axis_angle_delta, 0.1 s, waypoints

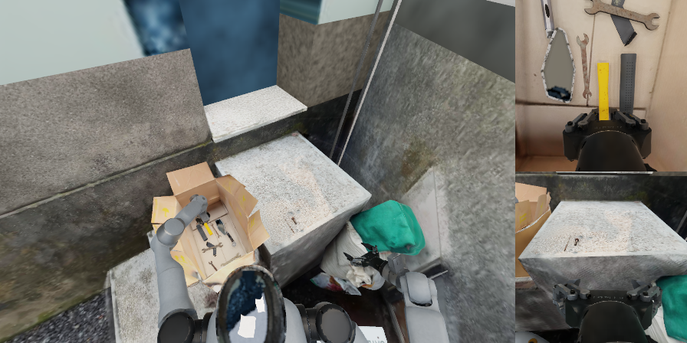R 296 -464 345, 75 29 -59, 37 -93 1, 102. L 658 322 24, 13 8 -99, -52 86 0, 20. Camera -75 -17 1319, 67 -3 -74, -7 -100 -2

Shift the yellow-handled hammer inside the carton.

left position: 0.3 0.0 -0.3; rotation: 0.01 -1.00 0.00 0.2; gripper: 3.1
